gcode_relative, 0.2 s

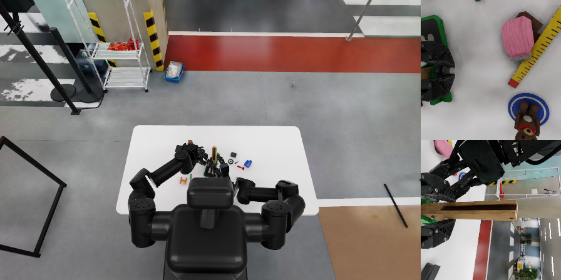R 513 -27 91, 91 33 -26, 34 -94 0, 31. L 523 24 24, 19 -33 -93, 93 -25 28, 14. Camera -189 -4 1384, 54 0 -84, 1 -100 1

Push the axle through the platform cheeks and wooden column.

T1 G91 G1 X0.0 Y0.0 Z0.0 A0.0 B0.0 C0.0 S0.0
T2 G91 G1 X-0.6 Y-5.2 Z0.0 A0.0 B0.0 C0.0 S0.0
